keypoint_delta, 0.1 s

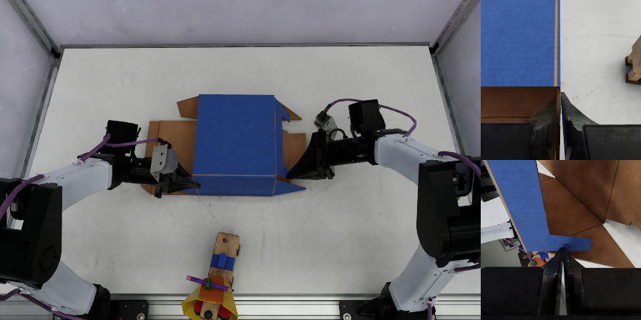R 110 779 330, -90 43 6, 43 90 -5, 0. L -112 788 308, 97 25 -3, -2 -1 -100, 3. Camera 869, -1 91 42, 100 1 0

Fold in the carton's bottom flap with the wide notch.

R478512508504506506505506507 L500500500500500505500500496
